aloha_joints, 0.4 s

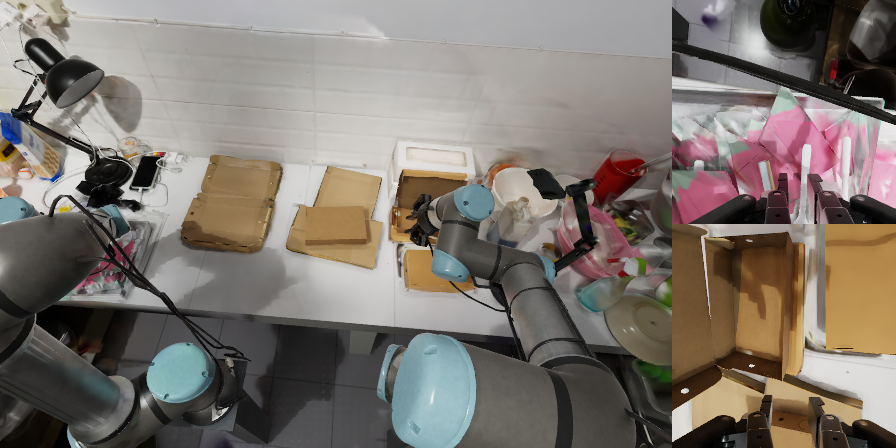R joints 77 -106 139 -144 -71 -100, 438 -183 173, 41 24 -88, -91 5 -41, 34. L joints 131 -79 124 -147 -86 34, 285 753 74, 12 18 -98, -15 98 17, 20. Camera -165 -1 1015, 57 2 -82, 7 -100 2
[2.286, -1.381, 2.170, -2.571, -1.509, 0.589, 0.22, 1.336, -1.851, 2.421, -2.513, -1.241, -1.741, 0.39]

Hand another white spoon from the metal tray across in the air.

[2.448, -1.318, 2.070, -2.499, -1.762, 0.802, 0.22, 1.336, -1.851, 2.421, -2.513, -1.241, -1.741, 0.39]
